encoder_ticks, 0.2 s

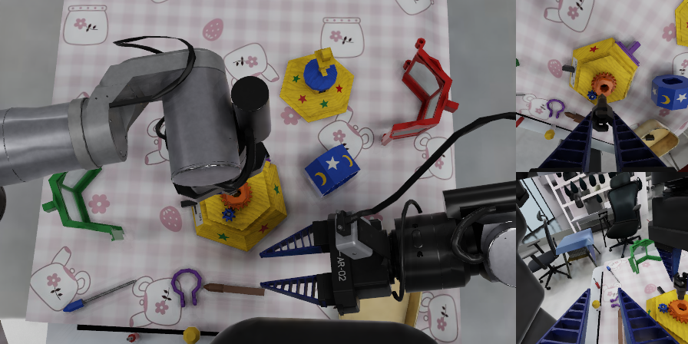R joints -13 -57 25 -129 -117 52 -143, 200 5 226, -11 97 -20, 95 4 -30, 37. L joints -81 47 -63 -108 86 90 -17, 320 60 151, 0 -4 -100, 46 -89 4, 26. Camera 162 15 968, 21 1 -98, 3 -100 0
1903,1399,2328,579,712,2645,421,37,1127,2585,1333,820,3027,3076,1857,26

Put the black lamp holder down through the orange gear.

1903,1399,2328,579,712,2645,421,39,1117,2565,1318,843,3023,3079,1853,0
